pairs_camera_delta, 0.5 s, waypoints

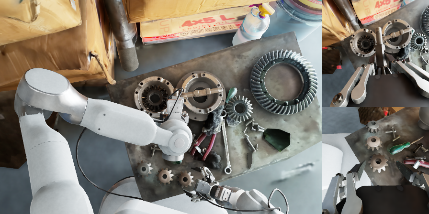R 104 275 1329, -59 -14 80, 35 -93 9, 87. L 45 16 1215, 3 -20 98, 100 6 -1, 25. Camera 1399, 0 -16 -99

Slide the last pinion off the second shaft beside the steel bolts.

R: position x=-5 y=-58 z=-68 rotation rx=+33.8 ry=+5.8 rz=-6.0 grip=+1 | L: position x=+1 y=+2 z=+0 rotation rx=+0.0 ry=-0.1 rz=+0.1 grip=-25
